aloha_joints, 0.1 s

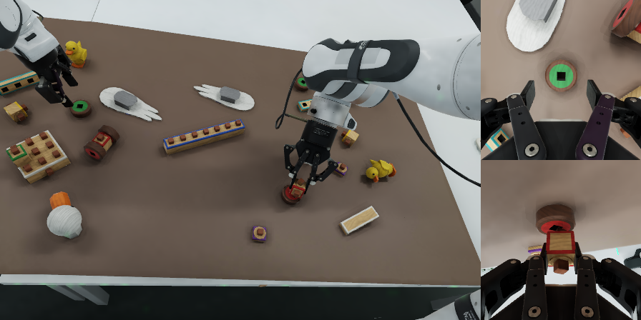R joints 10 14 0 -122 20 93 24, 355 -251 56, -68 22 -70, -36 -93 6, 32. L joints -10 10 2 -122 -20 133 95, 572 328 66, 3 -25 -97, -100 -8 -1, 67. Camera 8 11 714, 52 -15 -84, -2 -99 16
[-0.177, 0.173, 0.040, -2.130, -0.351, 2.327, 1.660, 0.77, 0.174, 0.237, -0.005, -2.123, 0.348, 1.629, 0.412, 0.36]

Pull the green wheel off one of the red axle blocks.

[-0.177, 0.173, 0.040, -2.130, -0.351, 2.327, 1.660, 0.77, 0.181, 0.288, -0.003, -2.075, 0.344, 1.612, 0.397, 0.00]
